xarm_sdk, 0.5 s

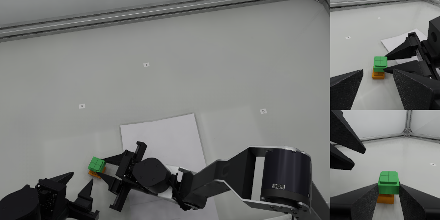R 229 152 46, 47 81 -36, 86 -51 -1, 32. L 197 196 95, 68 -39 -62, -49 -87 1, 51. Camera 36 32 722, 43 -8 -90, -19 -98 0
right.set_servo_cartesian([229.3, 152.1, 46.0, -179.0, -69.1, 58.7])
right.set_gripper_position(306)
left.set_servo_cartesian([197.0, 196.0, 94.6, 179.4, -51.9, -28.9])
left.set_gripper_position(492)

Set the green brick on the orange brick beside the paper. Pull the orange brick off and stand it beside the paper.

right.set_servo_cartesian([225.7, 159.8, 37.4, -179.0, -69.0, 58.9])
right.set_gripper_position(0)
left.set_gripper_position(501)
